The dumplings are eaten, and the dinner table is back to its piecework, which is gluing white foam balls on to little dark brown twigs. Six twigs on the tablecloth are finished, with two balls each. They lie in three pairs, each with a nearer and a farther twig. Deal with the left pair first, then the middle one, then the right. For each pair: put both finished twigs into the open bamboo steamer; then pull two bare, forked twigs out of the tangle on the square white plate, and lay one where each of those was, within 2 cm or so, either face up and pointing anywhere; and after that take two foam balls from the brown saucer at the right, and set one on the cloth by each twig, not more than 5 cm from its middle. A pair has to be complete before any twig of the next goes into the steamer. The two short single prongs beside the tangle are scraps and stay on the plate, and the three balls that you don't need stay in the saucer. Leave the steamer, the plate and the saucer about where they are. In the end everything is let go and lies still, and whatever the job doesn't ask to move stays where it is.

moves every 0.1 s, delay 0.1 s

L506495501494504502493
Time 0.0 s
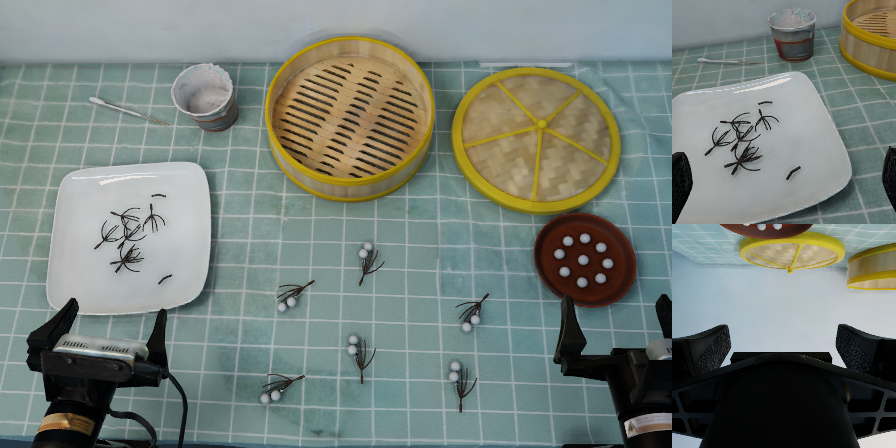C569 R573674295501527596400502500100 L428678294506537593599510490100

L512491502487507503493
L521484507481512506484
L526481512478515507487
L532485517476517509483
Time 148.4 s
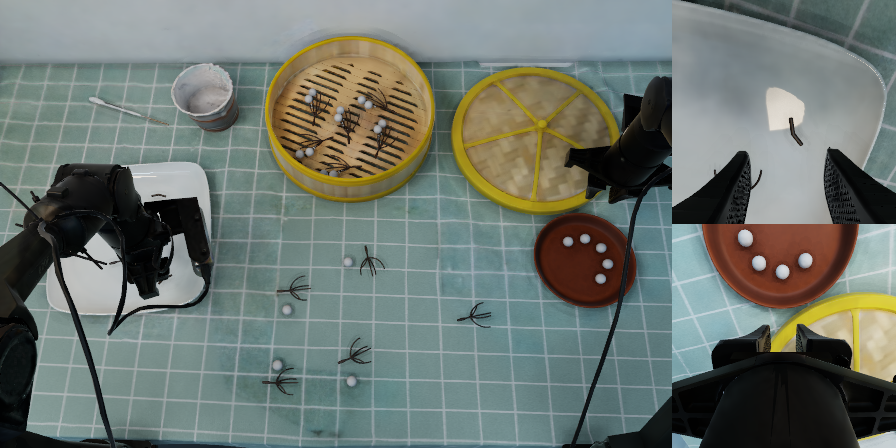C569 R586701341499600501403499526024 L427701317498600500528501404037

L448500511
L459500509
L477500506
L490500503
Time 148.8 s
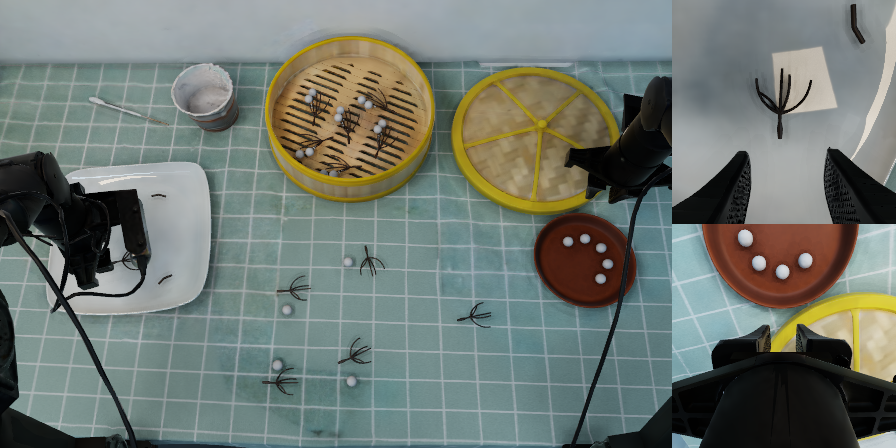C569 R586701341499600501403499526024 L410702320498600502527502404037

L498500501
hold
hold
hold
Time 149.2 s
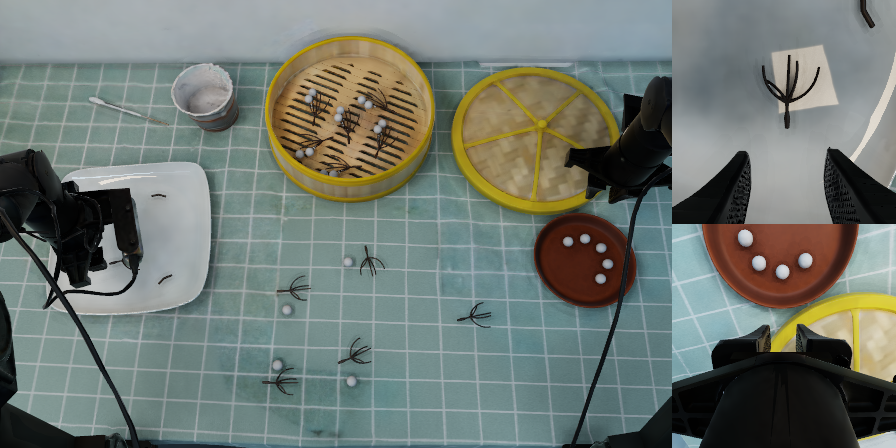C569 R586701341499600501403499526024 L409702321498600501526502403037

hold
hold
hold
hold
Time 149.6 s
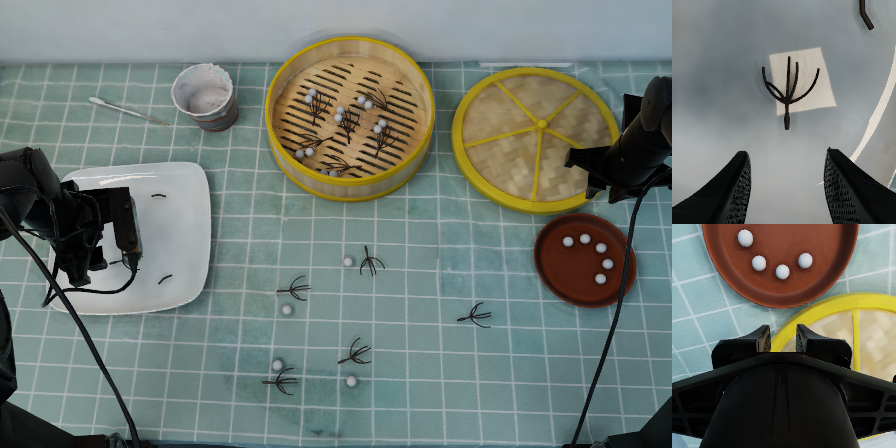C569 R586701341499600501403499526024 L409702321499600501526501403037

L500509500499500500495
L501519501499500500495
L501526501500500500495
L501529502501500500495
L501523500501500500495
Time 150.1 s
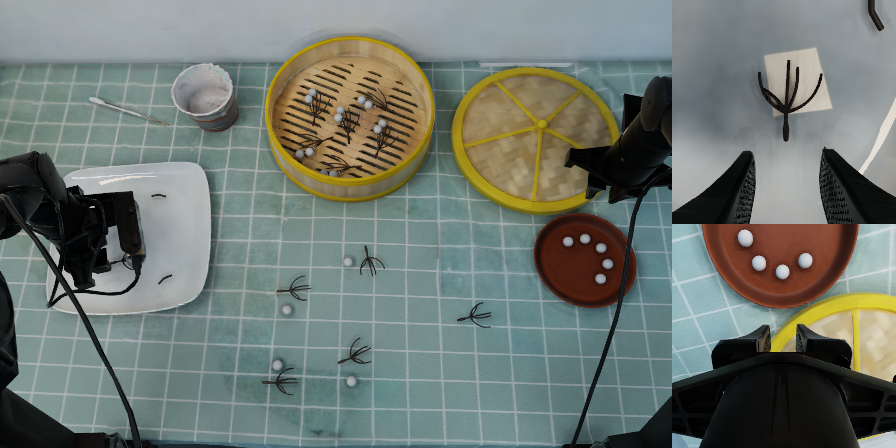C569 R586701341499600501403499526024 L409707321500600499527499404032

L501517500501500500495
L501510499500500500495
L501508499500500500495
L502506499500500501495
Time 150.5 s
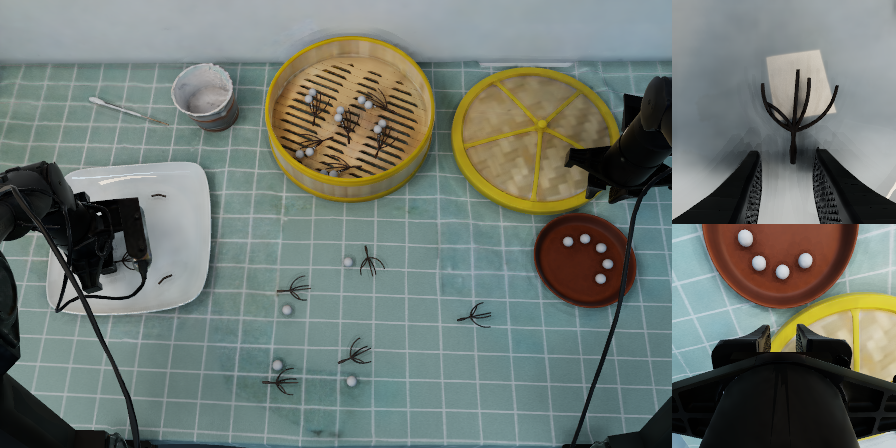C569 R586701341499600501403499526024 L408712321500600500527500404025

L502505499501500501495
L501504498500500500495
L501503498500501500495
L501502498500501500495
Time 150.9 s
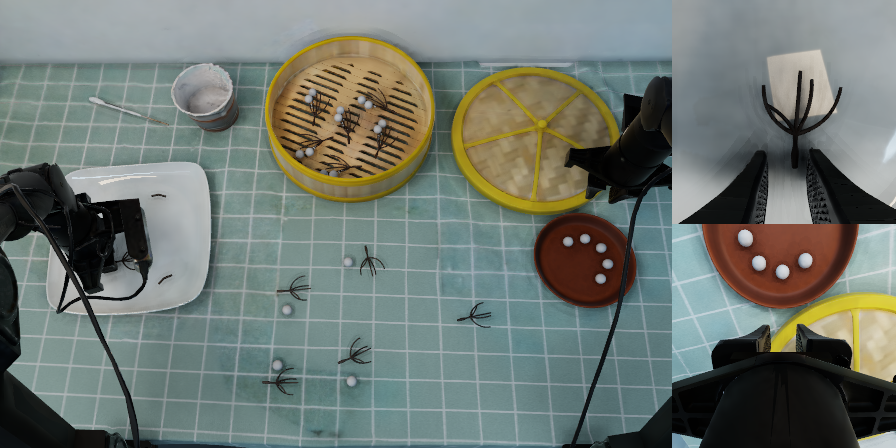C569 R586701341499600501403499526024 L408713321500600500527500404019

L502502498500500500495
L501502498500500500495
L501502498500500500495
L501501498500500500495
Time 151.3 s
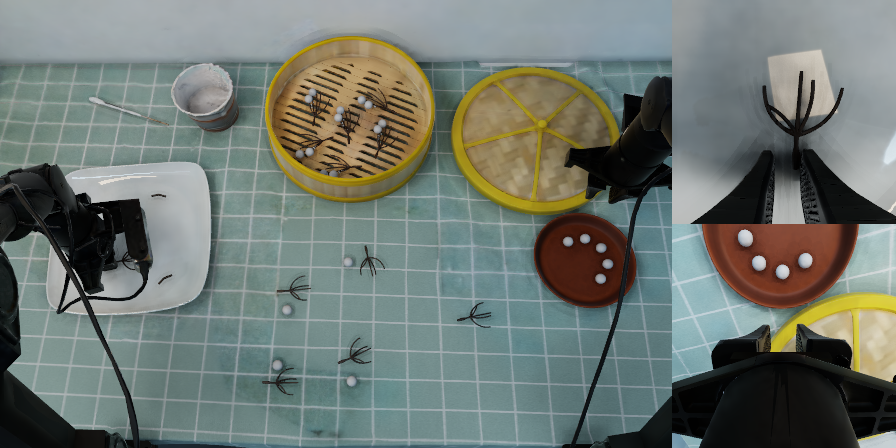C569 R586701341499600501403499526024 L408713321500600500527501404012

L501501497499500500495
L502501496498500500495
L502501496
L501501496
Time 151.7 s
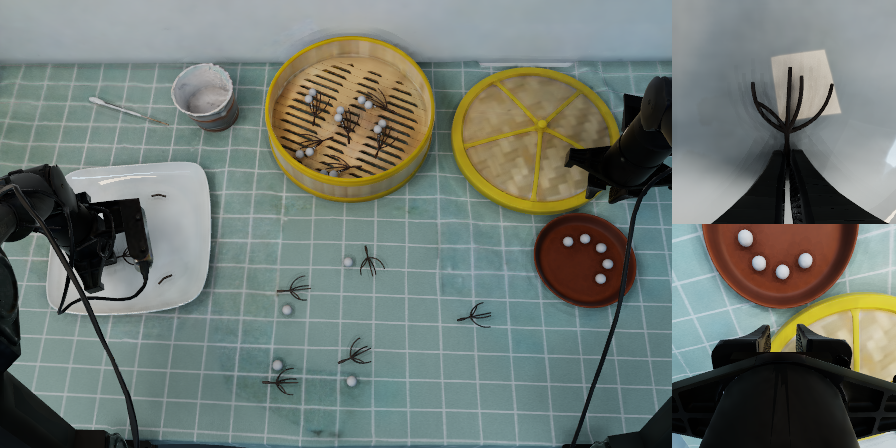C569 R586701341499600501403499526024 L408713322499600502527502404002

L501501497
L501501497
L501495497
L500489498
L501480499
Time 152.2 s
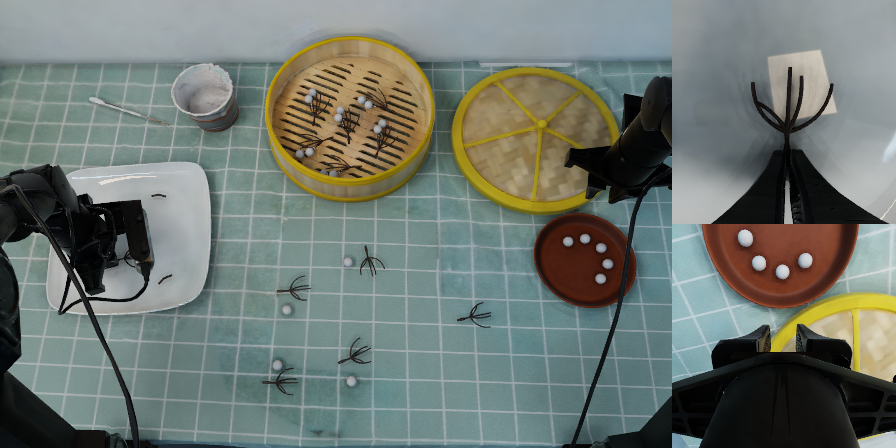C569 R586701341499600501403499526024 L409713320500600499527499404002

L501470503
L503469506504500501500
L504471508505500502500
L501479510505500502500
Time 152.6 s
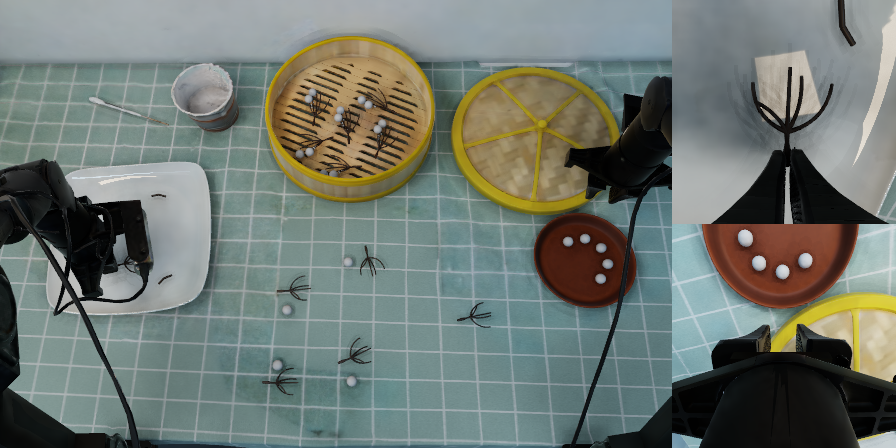C569 R586701341499600501403499526024 L412707317502600495527495404002

L498485512505500502500
L496489513506500502500
L495490514506500502500
L495491514506500502500
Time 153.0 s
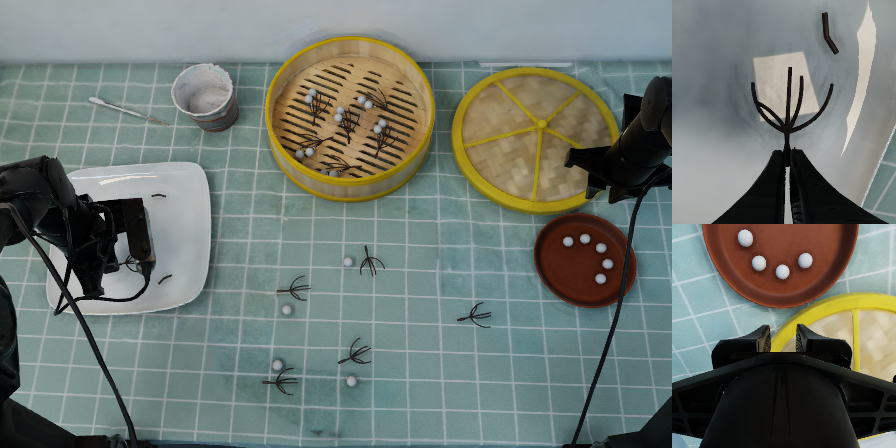C569 R586701341499600501403499526024 L413705316501600495527495404002

L494491513506500502500
L495493511505500502500
L496495508504500501500
L498498505
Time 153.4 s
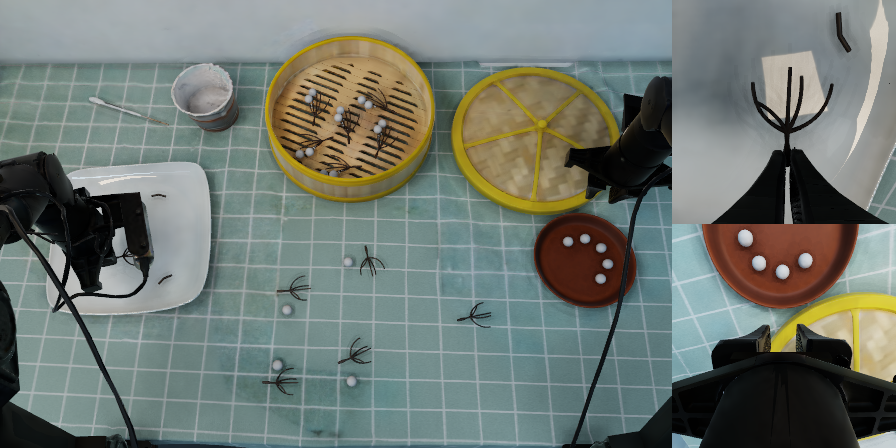C569 R586701341499600501403499526024 L412703319500600498527498404002

L499499503
hold
hold
hold
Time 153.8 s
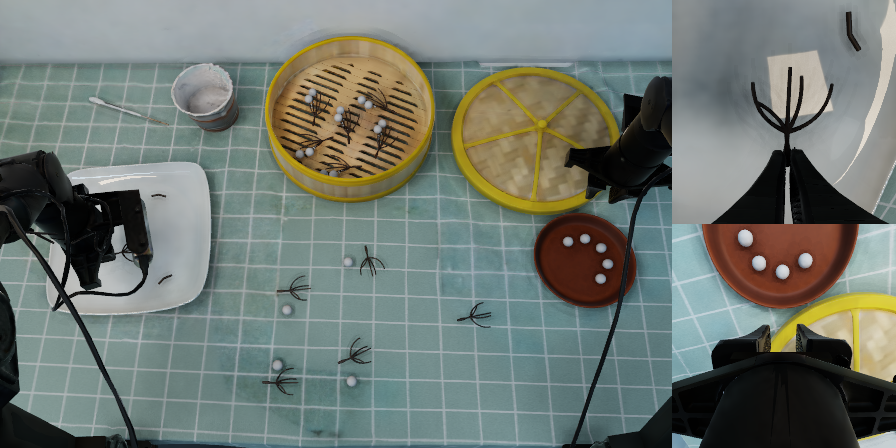C569 R586701341499600501403499526024 L412703320500600500527500404002

hold
L509500497
L517500493
L533500486
L546502478
L560502472
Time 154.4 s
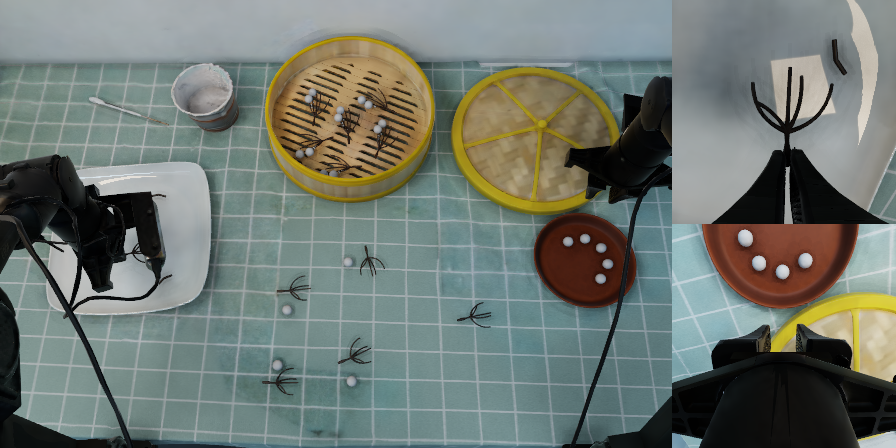C569 R586701341499600501403499526024 L418702318499600502526502403002

L567502469
L570502468498498499500
L570502468498498499500
L570501468498497500500
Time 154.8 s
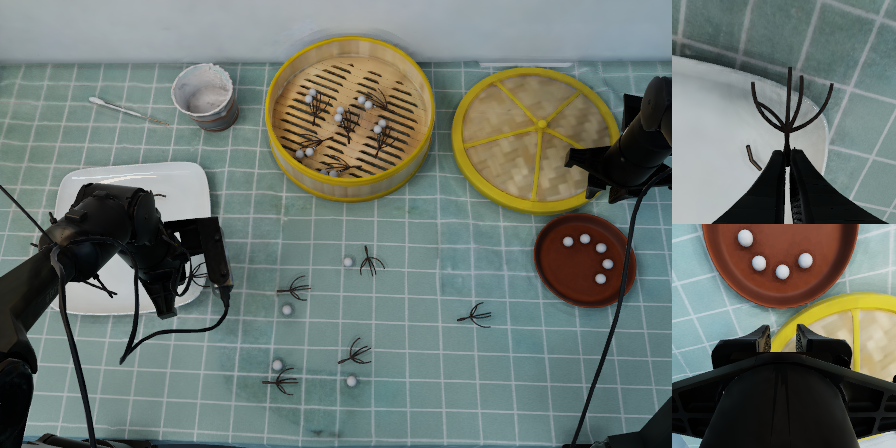C569 R586701341499600501403499526024 L441701309500600501525501403002

L570501467498497500500
L570501467498497500500
L570500469
L570501470
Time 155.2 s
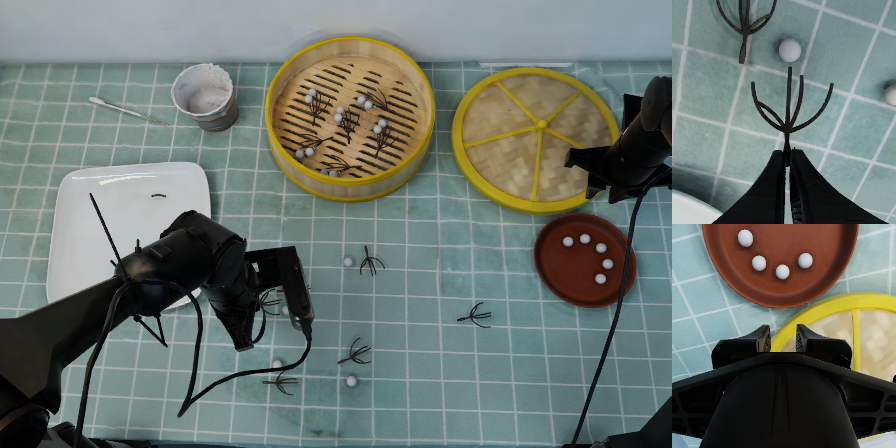C569 R586701341499600501403499526024 L465701299501600501525501403002

L569502469498498501500
L568503468498498502500
L567503468498498502500
L566503468498498502500
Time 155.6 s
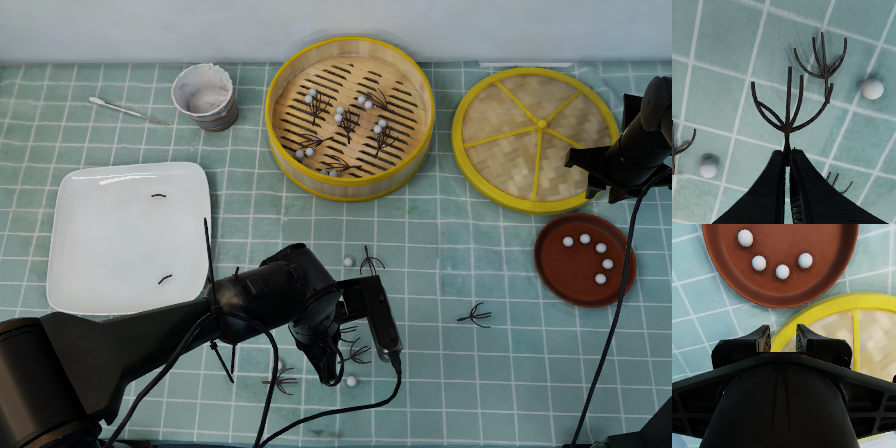C569 R586701341499600501403499526024 L490700290502600501526500403002

L566503469499498502500
L565507469499498502500
L564511470499498503500
L550523475499499503500
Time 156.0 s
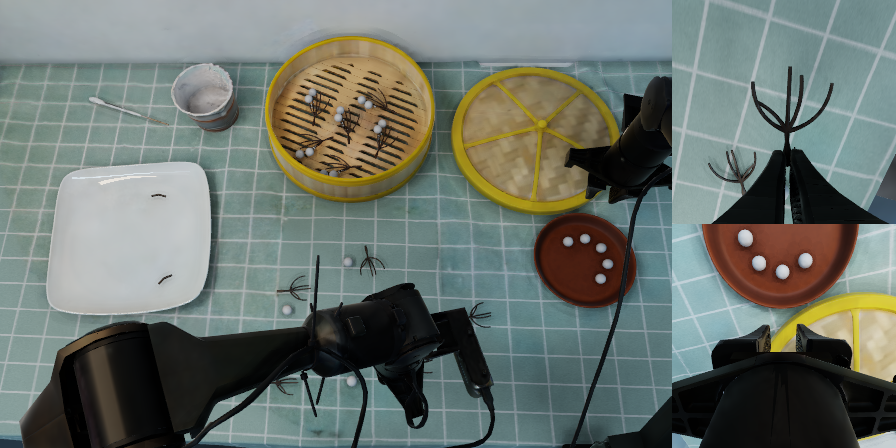C569 R586701341499600501403499526024 L515701280503600500527500404002

L537534480499499503500
L517535488499499503500
L507531494
L502519498
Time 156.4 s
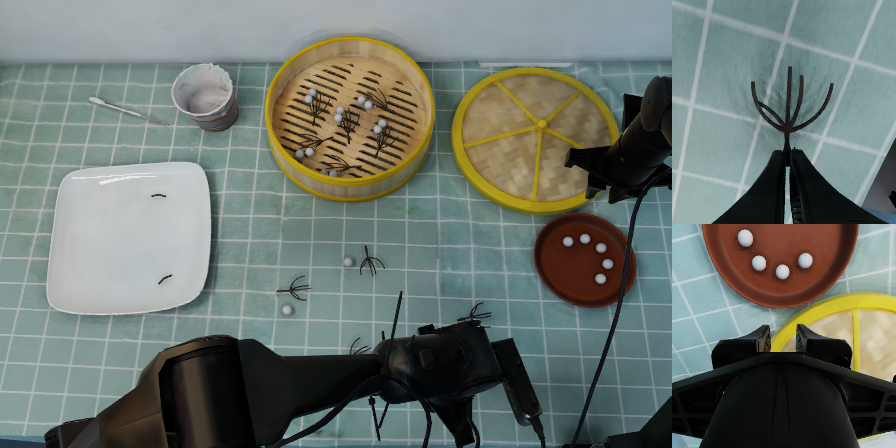C569 R586701341499600501403499526024 L526710274500600499527499404002

L501510499
L500506498500500501512
L498505498500500501512
L498505498500500501508
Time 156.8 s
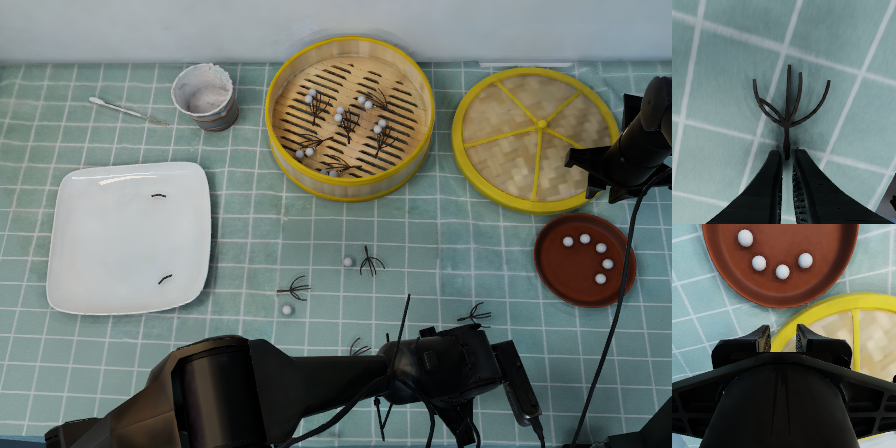C569 R586701341499600501403499526024 L527713274500600499527499404008

L499505498
L498505498
L498504498
L498502499
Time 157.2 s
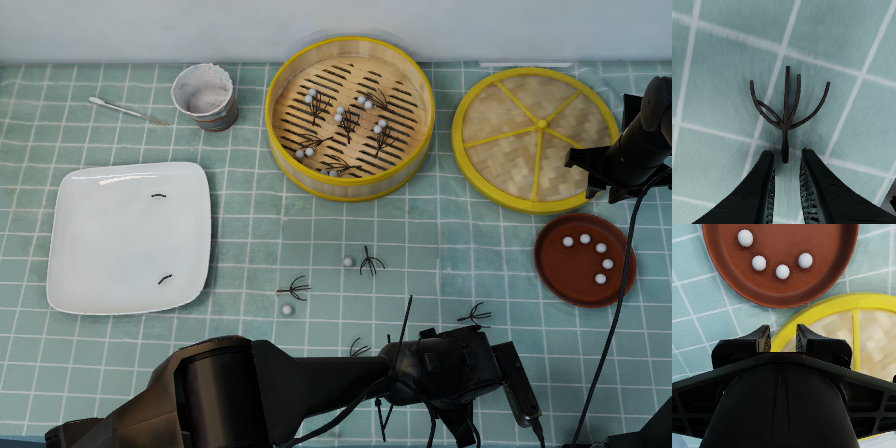C569 R586701341499600501403499526024 L527714274500600499527499404012

hold
hold
hold
hold
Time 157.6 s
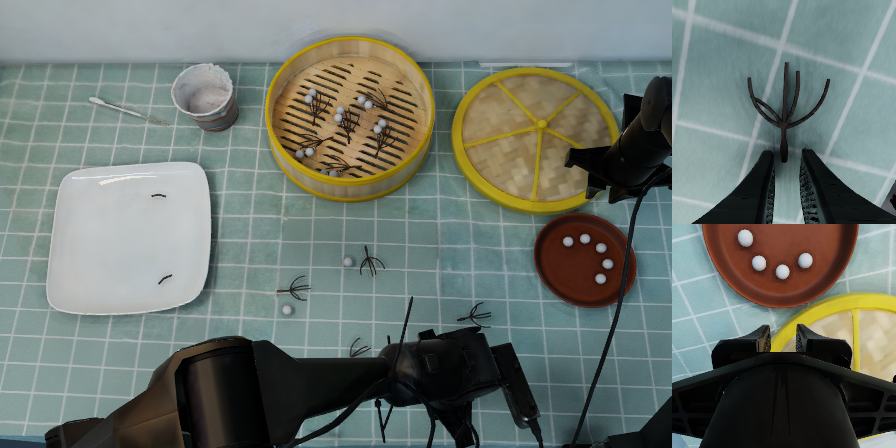C569 R586701341499600501403499526024 L526714274499600499527500404012

hold
R496501494500510500500 L500491500
R491502488500519501500 L500481500
R488505482500528501500 L487470503500500500509
R485507480500532501500 L475460507500500500509
R484509481501534501500 L453467512500500500513
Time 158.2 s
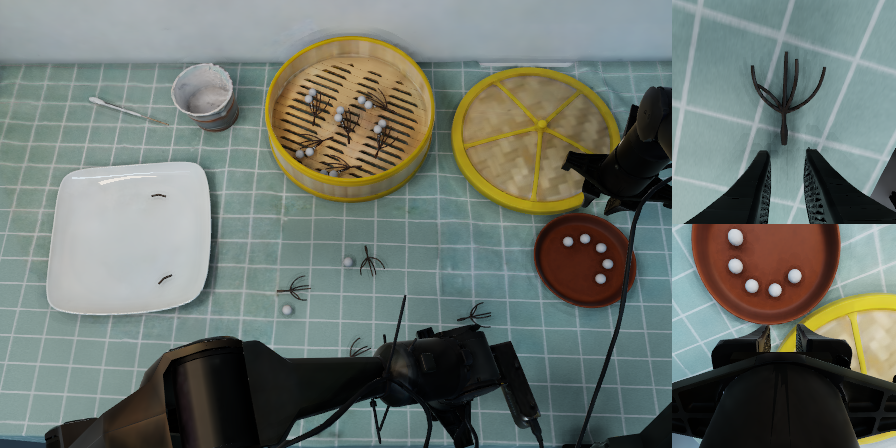C569 R584701336499600500411499546024 L525709274500600500527500404018

R484510481501535501500 L435479517500500501509
R486514483501536501500 L426490519500500501513
R487517484501536501500 L427495520501500500510
R490520490501531501500 L429496520501501499514
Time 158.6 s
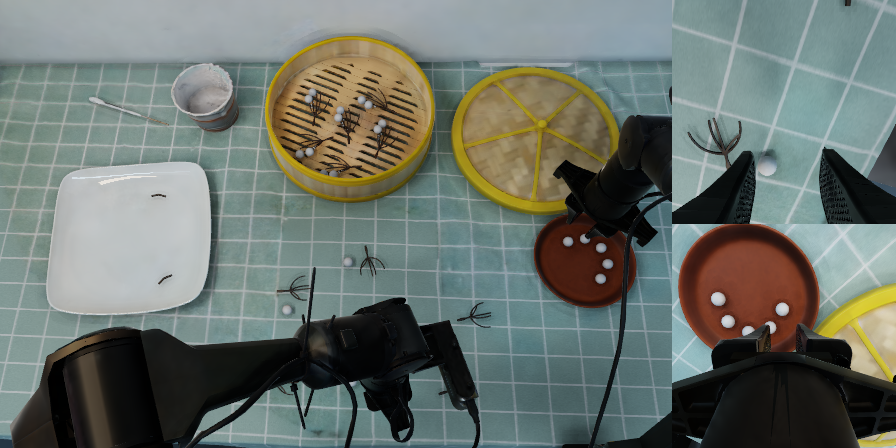C569 R579704329500600500435500576024 L503702278497600499529500404035

R494521494501525500500 L429496519501501498510
R497518498501515500500 L429497519501501498514
R498517499500508500500 L429497518501501498510
R499515498499503500500 L429498517500501499510
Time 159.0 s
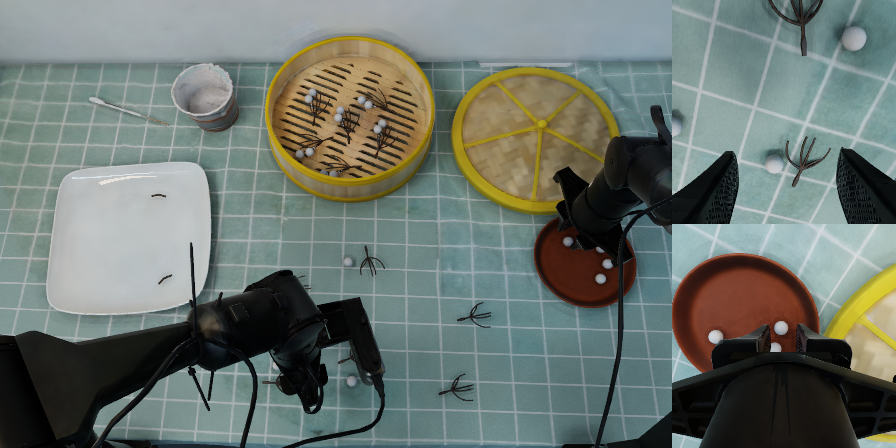C569 R577709328500600502457498590024 L478701285497600500529501404053

R500513498 L429498517500501499506
R500511497 L429498516
R500509497 L429498516
R500508497499500500495 L434498515
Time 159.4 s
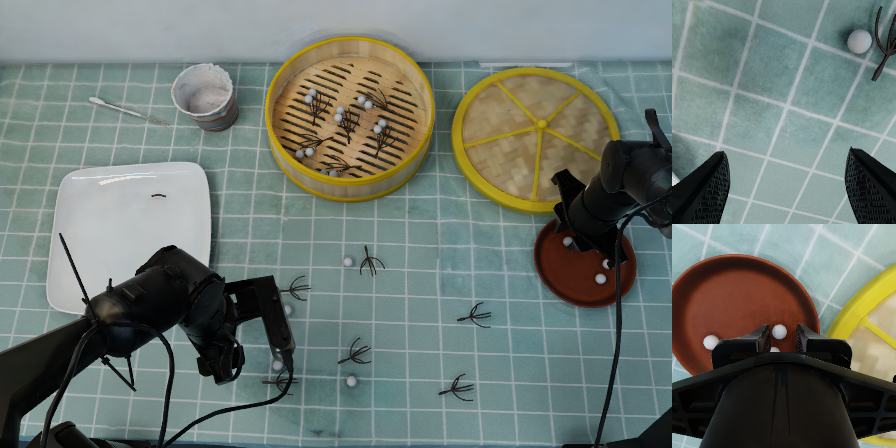C569 R577711328500600502458498591024 L452701291497600500530500404060

R500508497499500500495 L438498513
R500507497498500500492 L451499510
R500507497498500500492 L462499508
R500505497499500500493 L480499504
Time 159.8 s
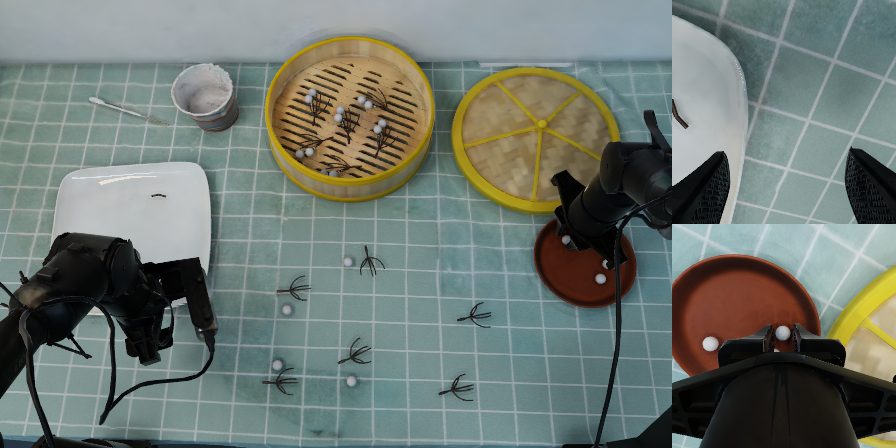C569 R577712328500600502458498591016 L432700296498600500529501404060

R500503498499500500495 L492499501
R500503498499500500495
R500503498499500500495
R500502498499500500495 L502500500
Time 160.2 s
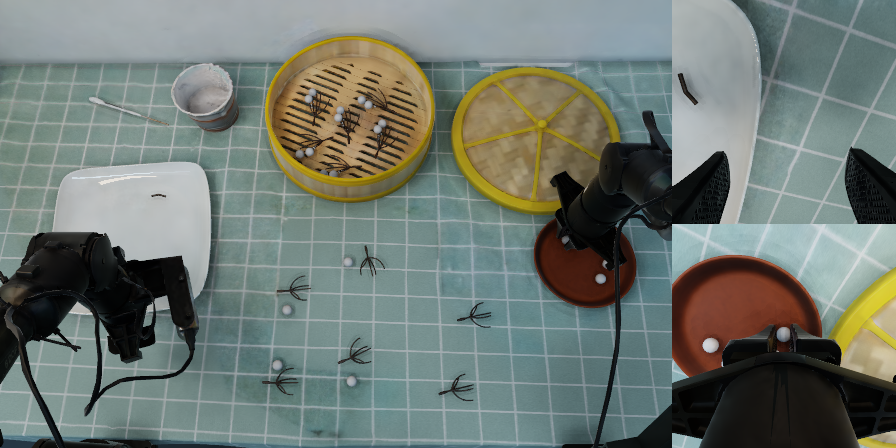C569 R577712328500600502458499591013 L428700297498600500527501404060

R500502498500500500506 L502500500
R500493498
R500484498
R495476495
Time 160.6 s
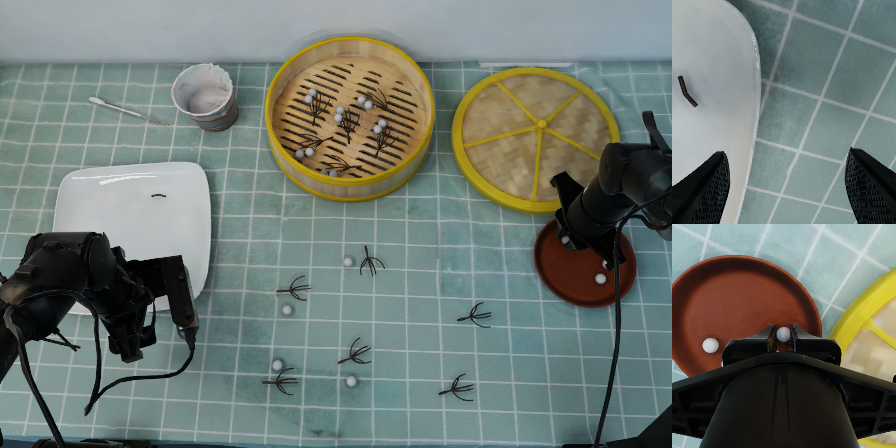C569 R577712328500600502458499591013 L429700297500600500528500404060

R491468493
R492473496
R496482499
R499489501
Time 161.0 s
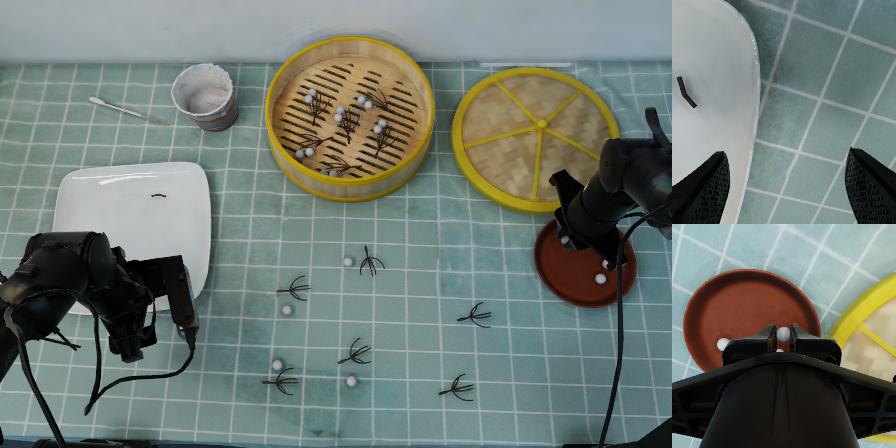C569 R575707326500600501458499591013 L429700297500600500528500404060

R500490502
R500490502
R500490502
R500492502
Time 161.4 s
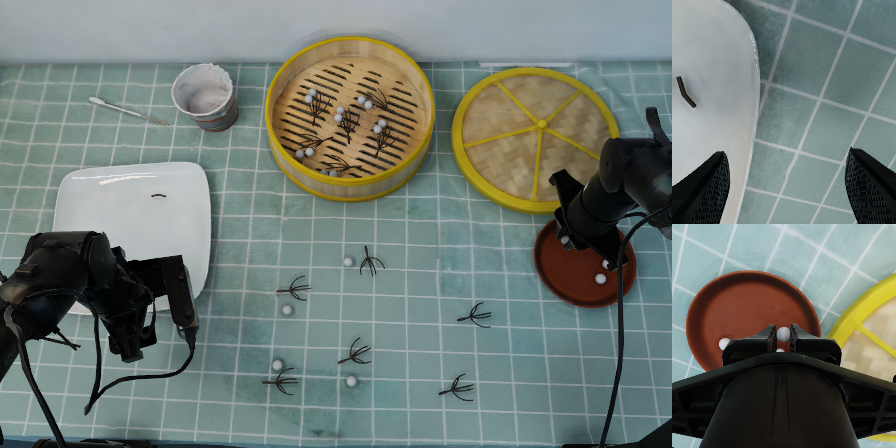C569 R575706325500600501458499591013 L429700297500600500528500404060

R500495502
R500496503
R500498502
hold
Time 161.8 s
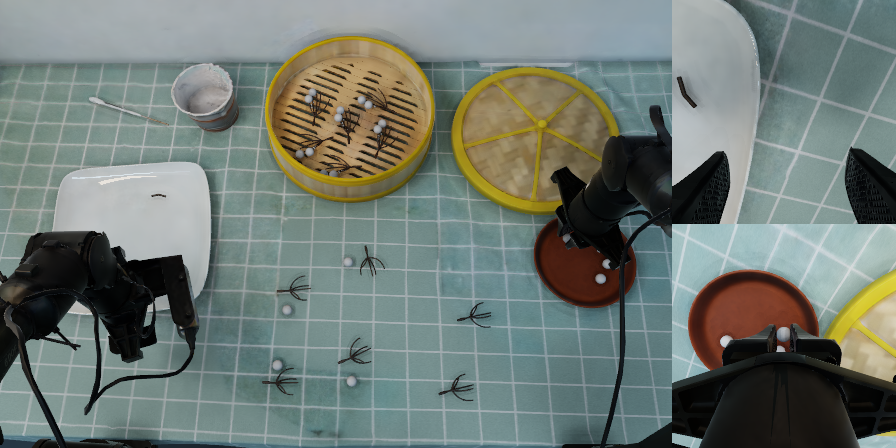C569 R575704326500600502458498591013 L429700297500600500528500404060

hold
hold
R492500497500498500500
R485500493500497500500
R471501486499493500500
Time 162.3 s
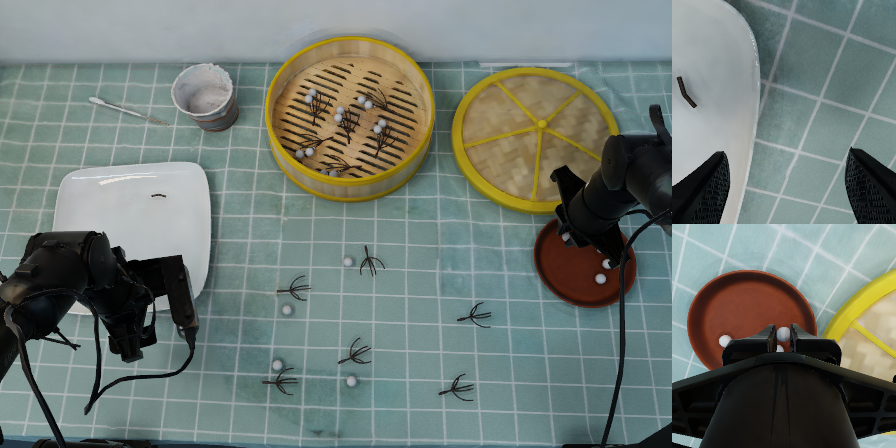C569 R574704326500600502457498590013 L429700297500600500528500404060

R461502479499491500500
R449503473499488500500
R442503470500486500500
R439506469500486500500
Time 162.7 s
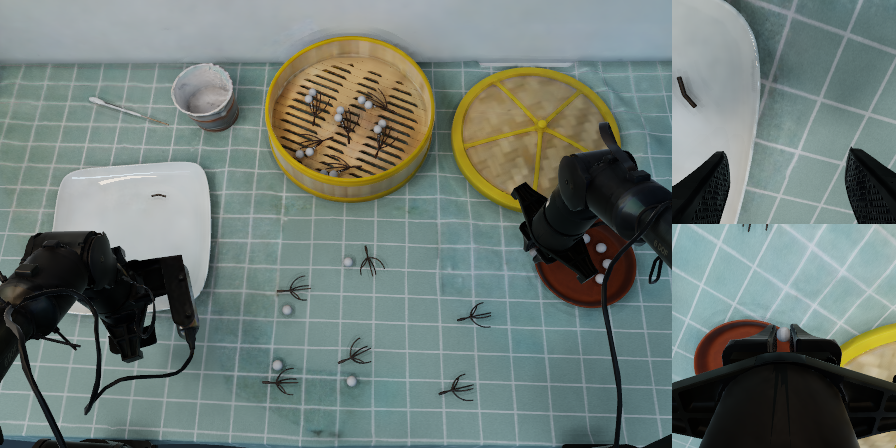C569 R559703319500600500447500585013 L429700297500600500528500404060

R439508470500486501500
R451517475500487501500
R462525480501489500500
R479528488500493500500
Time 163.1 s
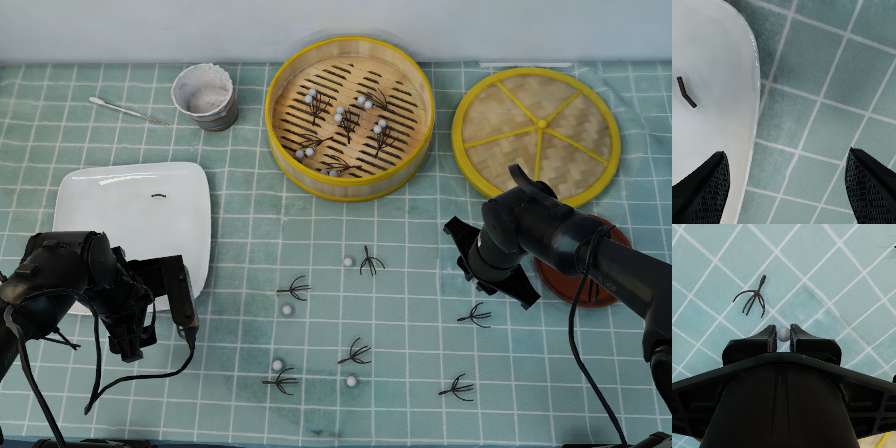C569 R540705310499600501433499574013 L429700297500600500528500404060

R491528494499497500500
R499520497
R501513498
R501508497499499499514
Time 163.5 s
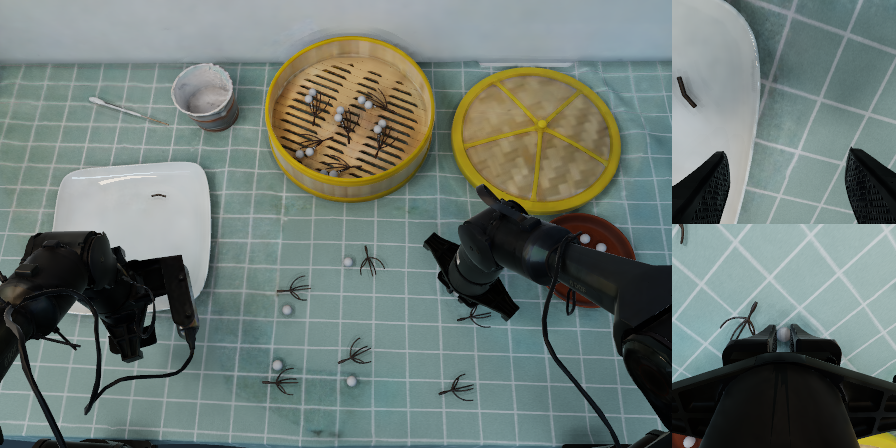C569 R536712308499600502430498572013 L429700297500600500528500404060

R501507497499499499511
R502507497499499499505
R502507497
R502505498
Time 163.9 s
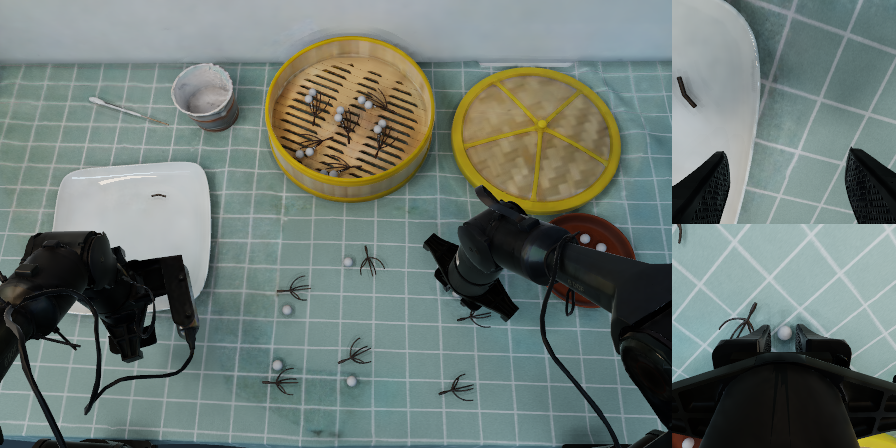C569 R536712308499600501430498572024 L429700297500600500528500404060

R501503499
hold
hold
hold
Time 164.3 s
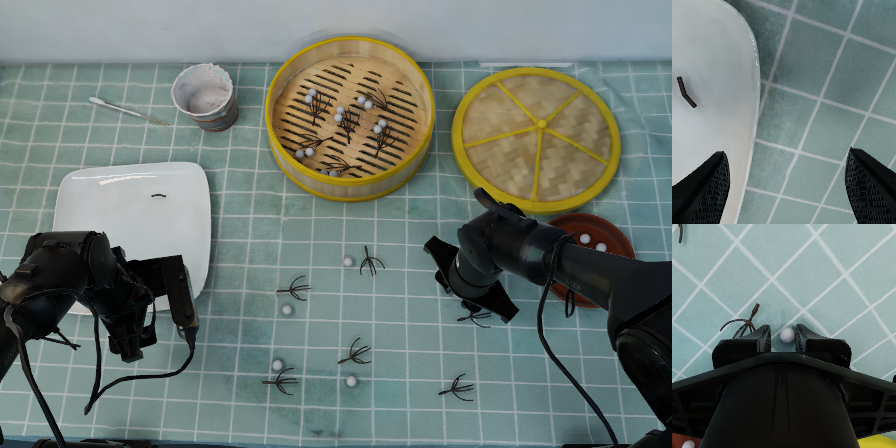C569 R537713308500600501430499571024 L429700297500600500528500404060

hold
R500494500
R500488500
R501480500
R501473501
R517474505
R533477508501498500500
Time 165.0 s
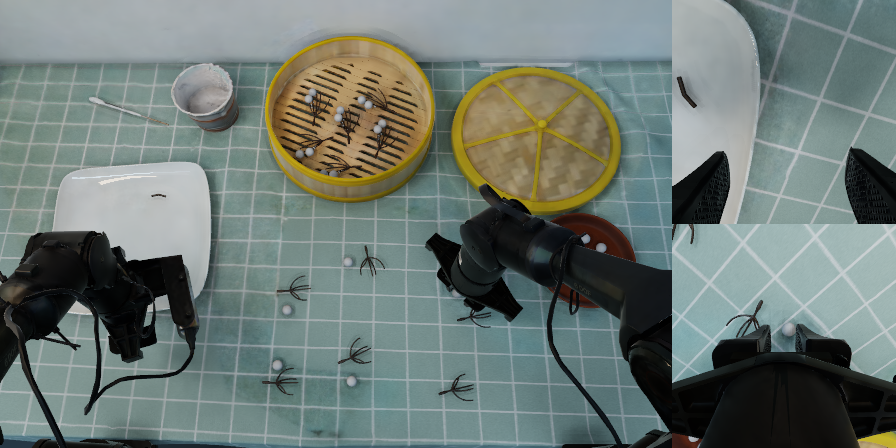C569 R537709307500600501430499571024 L429700297500600500528500404060

R553484511500497500500
R565491510500496500500
R572496510500496499500
R573498510500495500500
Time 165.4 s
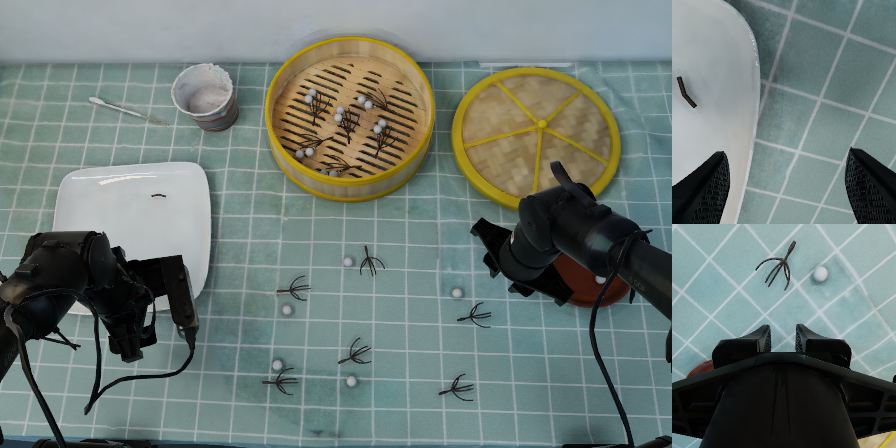C569 R554705311500600501428499570024 L429700297500600500528500404060

R567498511501495500500
R562498511501495500500
R548498510501496500500
R539498510
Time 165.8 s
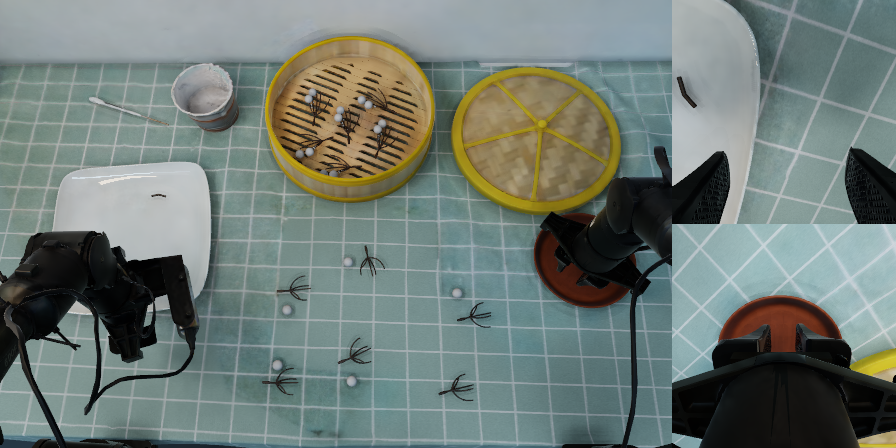C569 R576705314500600501425499566024 L429700297500600500528500404060

R522498507
R511498505
R504498503
R502497504
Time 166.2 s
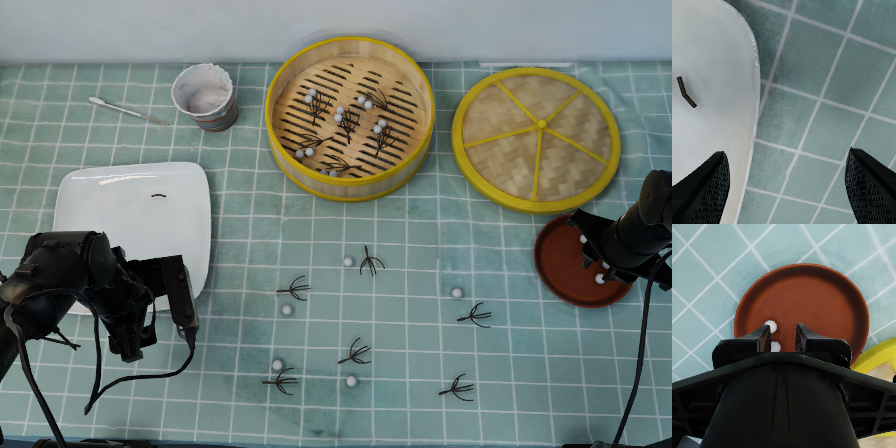C569 R583706315500600501424499565024 L429700297500600500528500404060

R502497504
R502497504
R501498502
hold
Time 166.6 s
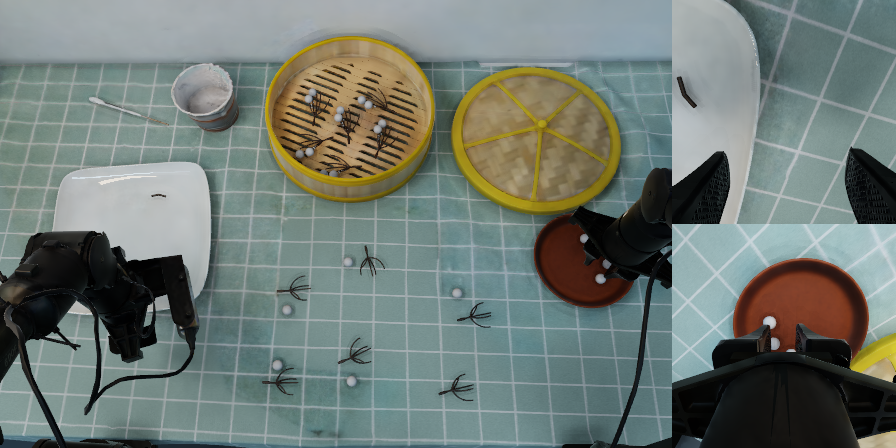C569 R584705316500600502424499565024 L429700297500600500528500404060

hold
hold
R504504495
R508508491
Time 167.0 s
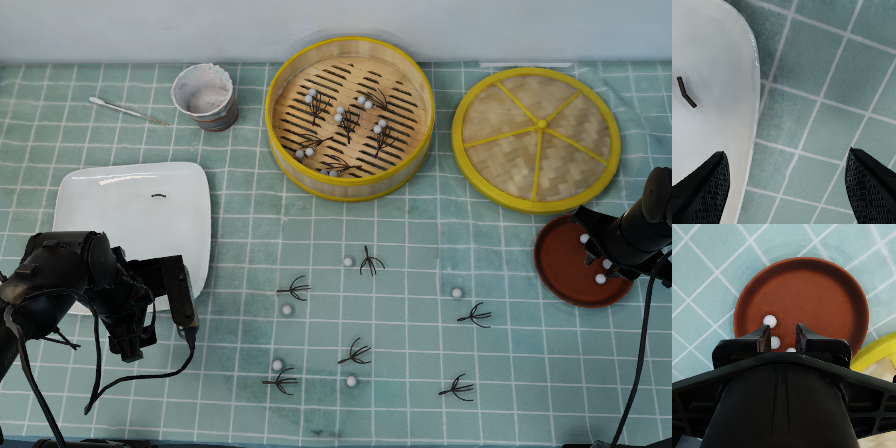C569 R584705316500600502424499565024 L429700297500600500528500404060

R508514491
R505519493
R502518498
R501515499
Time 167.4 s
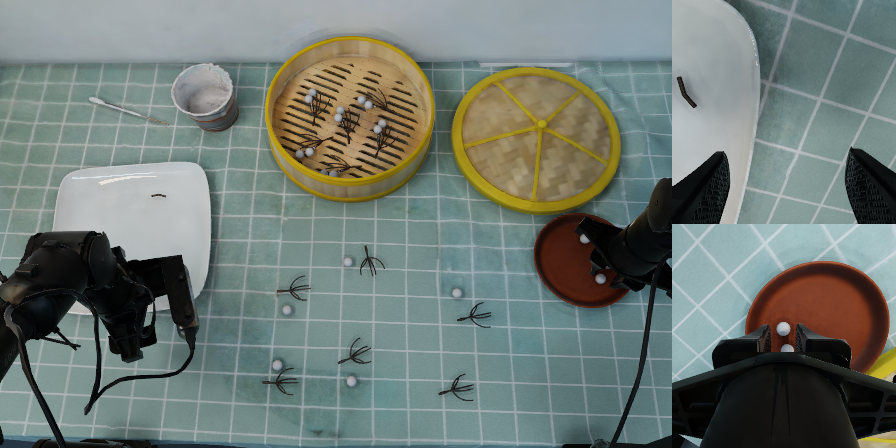C569 R587709313499600500424500565024 L429700297500600500528500404060

R500510500
R500508500
R500506499
R500505499
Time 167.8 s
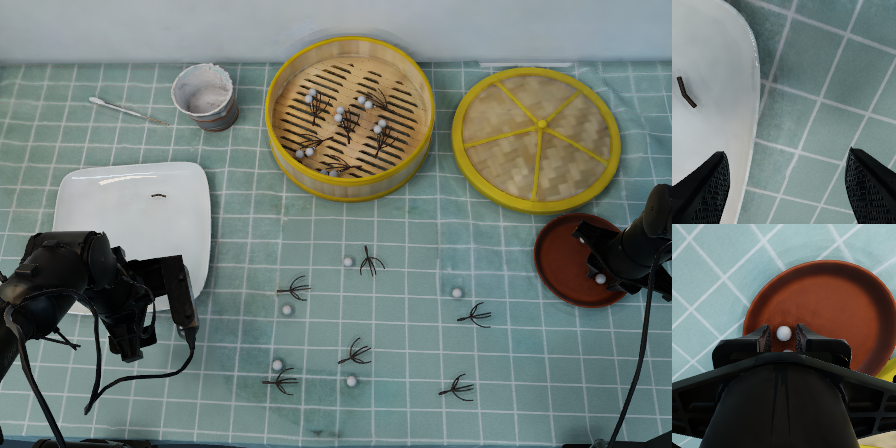C569 R587712313499600500424499565024 L429700297500600500528500404060

R500503499500500500495
R499503499500500500495
R499502499500500500492
R499502499501500500492
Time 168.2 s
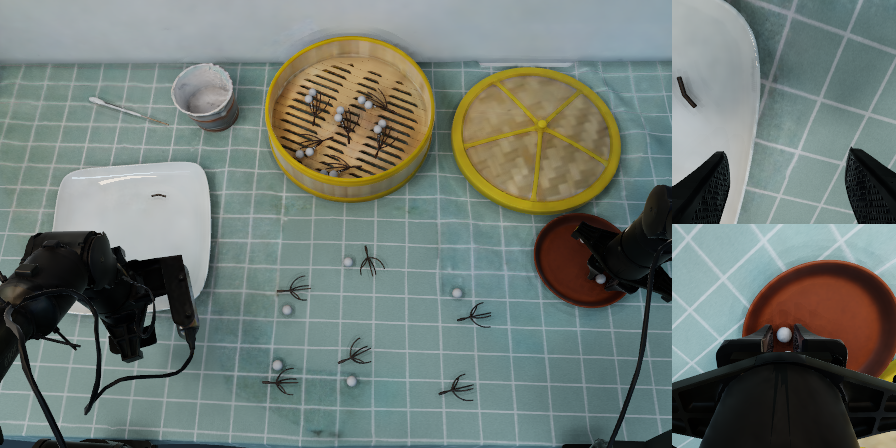C569 R587712313499600500424499565018 L429700297500600500528500404060

R499502499501500500493
R499501499500500500495
R500501499500500500495
R500501499500500500495
